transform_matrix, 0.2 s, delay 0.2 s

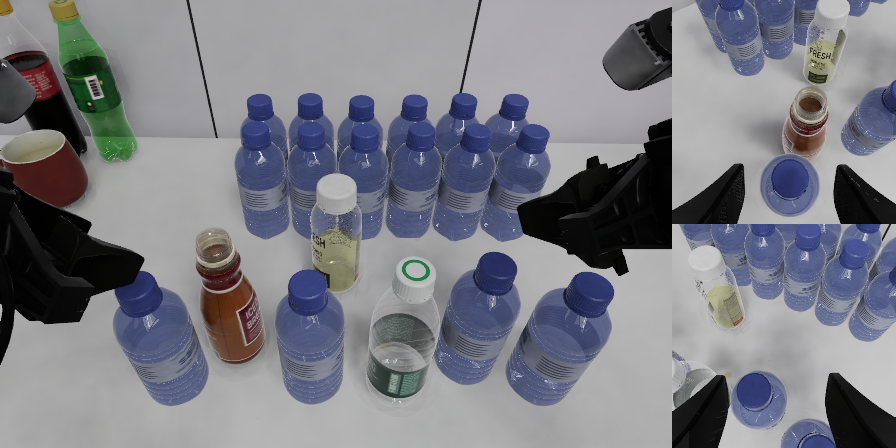R 273 -175 230, 64 32 -69, 45 -89 0, 53. L 246 150 209, 56 -37 -74, -56 -83 0, 52. Camera 34 -16 440, 72 0 -70, 1 -100 1
right matrix: 0.617 0.453 0.643 0.273 0.316 -0.891 0.325 -0.175 0.721 0.003 -0.693 0.230; gripper: 0.053
left matrix: 0.616 -0.558 0.556 0.246 -0.414 -0.830 -0.374 0.150 0.671 0.000 -0.742 0.209; gripper: 0.052

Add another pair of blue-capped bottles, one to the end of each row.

right matrix: 0.678 0.365 0.638 0.242 0.263 -0.931 0.253 -0.215 0.686 -0.004 -0.727 0.207
left matrix: 0.618 -0.565 0.546 0.242 -0.425 -0.825 -0.372 0.151 0.661 -0.002 -0.750 0.205; gripper: 0.053
